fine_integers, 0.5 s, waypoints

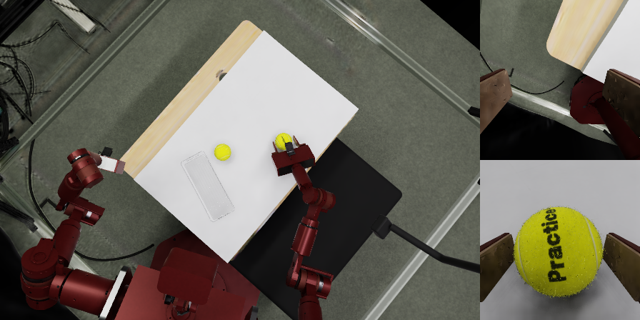R 608 -156 41, 64 42 -65, 55 -83 0, 74. L 336 422 135, 1 0 -100, 4 -100 0, 74. Camera 334 -60 1535, 11 3 -99, 29 -96 0
60849,-15624,4068,-25351,-7646,-11745,7397,33552,42209,13450,-31403,-551,-218,7400

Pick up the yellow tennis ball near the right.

61050,-15467,3617,-25309,-7763,-11735,7400,33333,42244,13351,-31399,-554,-213,7400
